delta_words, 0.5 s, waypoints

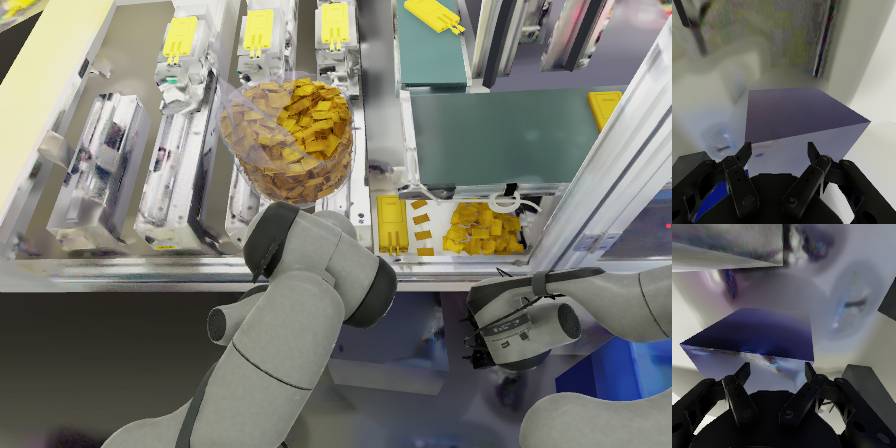R 230 1183 360, -42 89 18, -2 18 -98, 88. L -181 1186 401, 42 87 26, -1 -28 96, 88. Camera 1558, -7 85 52, 100 9 0

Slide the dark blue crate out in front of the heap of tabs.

R right 3 down 2 away 3 tipaway 1 L right 2 down 1 away 5 ccw 1
